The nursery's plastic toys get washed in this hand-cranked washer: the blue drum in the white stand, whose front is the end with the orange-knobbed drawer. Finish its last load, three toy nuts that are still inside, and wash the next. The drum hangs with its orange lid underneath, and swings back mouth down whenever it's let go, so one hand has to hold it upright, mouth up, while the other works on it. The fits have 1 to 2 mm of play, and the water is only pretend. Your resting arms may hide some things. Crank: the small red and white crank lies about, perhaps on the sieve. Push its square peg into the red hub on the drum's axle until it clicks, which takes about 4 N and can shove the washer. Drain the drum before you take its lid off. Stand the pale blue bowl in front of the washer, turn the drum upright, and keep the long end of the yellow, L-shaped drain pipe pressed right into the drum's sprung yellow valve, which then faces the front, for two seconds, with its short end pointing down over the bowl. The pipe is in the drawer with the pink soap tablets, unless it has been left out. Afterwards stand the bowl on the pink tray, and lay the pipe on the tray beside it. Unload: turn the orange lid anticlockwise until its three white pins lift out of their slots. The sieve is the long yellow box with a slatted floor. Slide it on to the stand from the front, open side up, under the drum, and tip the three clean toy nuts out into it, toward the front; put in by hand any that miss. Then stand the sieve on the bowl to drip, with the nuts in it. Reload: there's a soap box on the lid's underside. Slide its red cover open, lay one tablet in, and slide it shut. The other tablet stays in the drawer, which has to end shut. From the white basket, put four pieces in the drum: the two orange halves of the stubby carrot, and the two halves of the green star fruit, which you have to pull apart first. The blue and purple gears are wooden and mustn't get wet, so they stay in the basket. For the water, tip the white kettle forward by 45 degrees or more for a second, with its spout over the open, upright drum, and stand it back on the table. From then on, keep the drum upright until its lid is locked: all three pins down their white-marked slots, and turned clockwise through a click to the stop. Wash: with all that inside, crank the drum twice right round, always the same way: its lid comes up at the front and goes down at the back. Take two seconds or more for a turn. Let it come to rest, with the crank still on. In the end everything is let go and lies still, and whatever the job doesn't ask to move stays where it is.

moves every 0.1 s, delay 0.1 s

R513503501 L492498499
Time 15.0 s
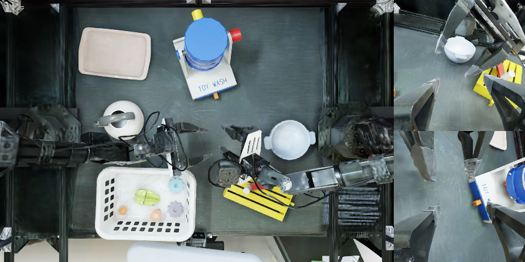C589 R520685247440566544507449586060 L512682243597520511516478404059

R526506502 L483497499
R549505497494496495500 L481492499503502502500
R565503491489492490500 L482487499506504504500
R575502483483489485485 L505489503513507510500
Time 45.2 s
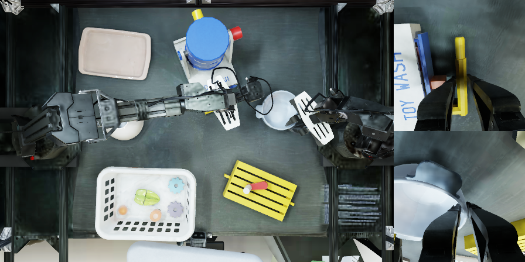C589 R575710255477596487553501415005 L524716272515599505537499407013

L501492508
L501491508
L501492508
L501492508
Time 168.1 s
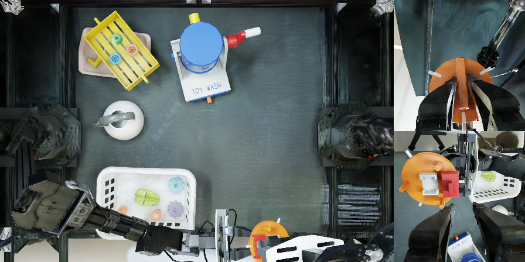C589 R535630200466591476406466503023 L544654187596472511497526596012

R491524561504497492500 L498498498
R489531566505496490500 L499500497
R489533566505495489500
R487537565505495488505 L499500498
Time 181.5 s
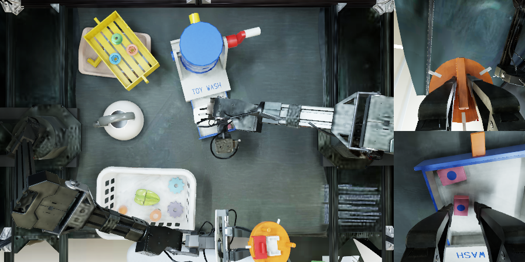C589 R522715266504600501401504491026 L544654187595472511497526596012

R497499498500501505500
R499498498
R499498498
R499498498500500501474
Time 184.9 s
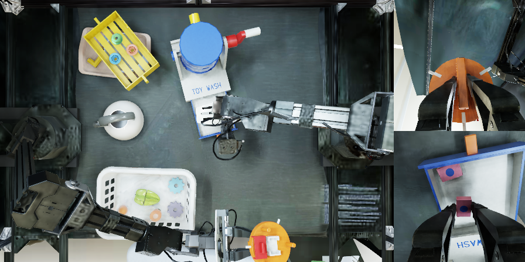C589 R522705265499600499400499492018 L544654187595472511497526596012

R521432478494501507490
R525430474492501509490
R529433471491502509490
R531438466490502508490
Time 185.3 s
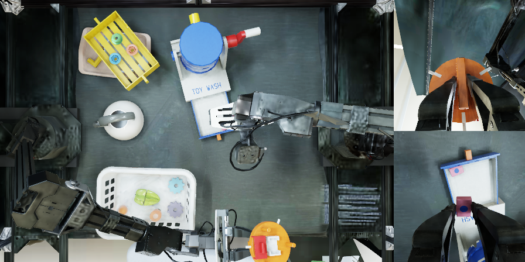C589 R530679258487599491401487494018 L544654187595472511497526596012

R531440462489502509490
R531446453488502509490
R531450447488501510490
R530457439488501510490
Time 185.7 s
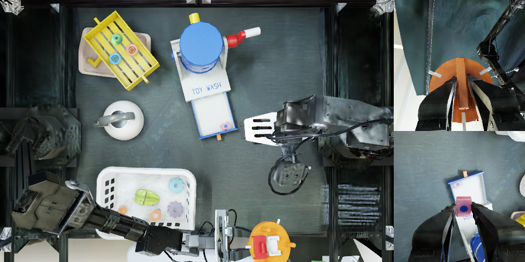C589 R541657244474594479404473500018 L544654187595472511497526596012

R529462436488501510490
R525466433488501509490
R520467432488501510490
R510470429488501509490
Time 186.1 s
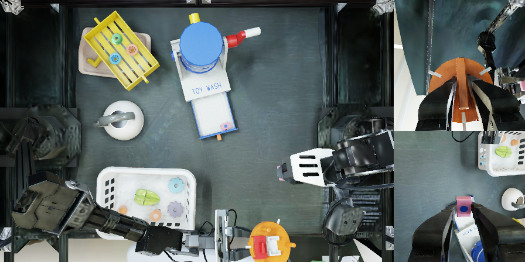C589 R551641222460585467409460507018 L544654187595472511497526596012

R501470427489501509490
R492477433491500508490
R486484439493500508490
R483500456496500505490
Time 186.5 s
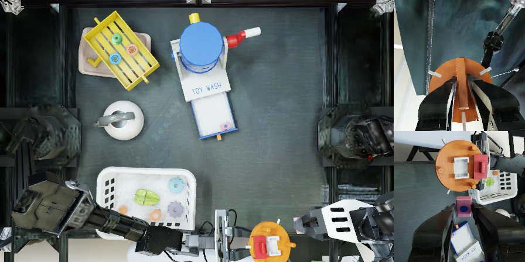C589 R553631200451576457414452514018 L544654187595472511497526596012

R482513468498501503490
R484522480
R487528485
R490527489
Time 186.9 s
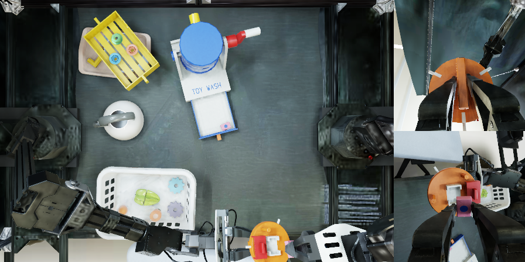C589 R548634192447572455416448516018 L544654187595472511497526596012

R492524491
R495518493
R497513494
R498511495
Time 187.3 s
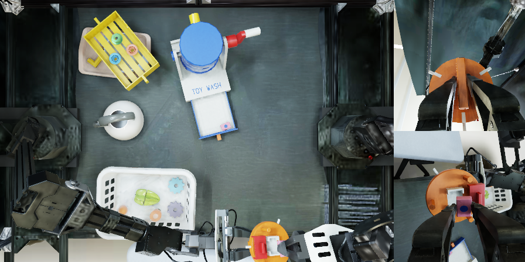C589 R547637191447572455416448516018 L544654187595472511497526596012

R498512495
R499508496
R499504498
R500502499
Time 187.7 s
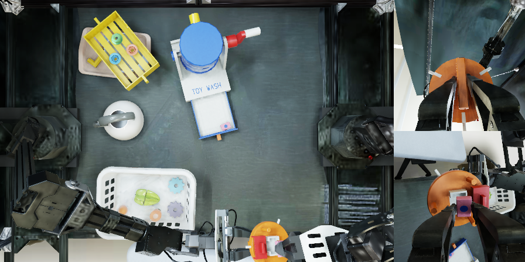C589 R546640190448573456415450516018 L544654187595472511497526596012

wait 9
R499502501
R499505501500499498490
R499506500
R497506501
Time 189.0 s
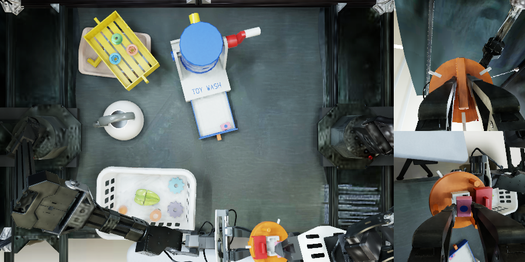C589 R547641189450574455414451515018 L544654187595472511497526596012

R496506502
R496506502
R497504502
R497502503
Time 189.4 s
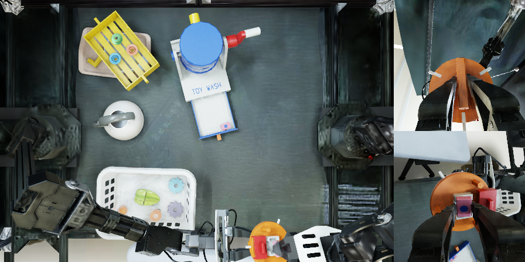C589 R546643189451575455414452515018 L544654187595472511497526596012

R498500504
R498501504
R499501504
R501501505
R501501505
